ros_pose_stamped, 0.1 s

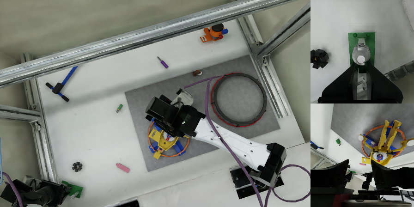R 309 34 145, 26 11 -96, -74 -62 -27, 75. L 158 465 51, 5 3 -100, -84 54 -3, 15. Camera 233 70 956, 18 -5 -98, -28 -96 0
right_pose: {position: {x: 0.3086, y: 0.0335, z: 0.1450}, orientation: {x: -0.895, y: 0.423, z: -0.095, w: 0.108}}
right_gripper: {position: 0.0746}
left_pose: {position: {x: 0.1585, y: 0.4650, z: 0.0512}, orientation: {x: -0.481, y: 0.876, z: -0.001, w: 0.030}}
left_gripper: {position: 0.0154}

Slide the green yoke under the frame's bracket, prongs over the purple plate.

right_pose: {position: {x: 0.3583, y: 0.0408, z: 0.1547}, orientation: {x: -0.857, y: 0.457, z: -0.164, w: 0.173}}
right_gripper: {position: 0.0752}
left_pose: {position: {x: 0.1890, y: 0.4464, z: 0.0624}, orientation: {x: -0.509, y: 0.856, z: -0.051, w: 0.075}}
left_gripper: {position: 0.0000}
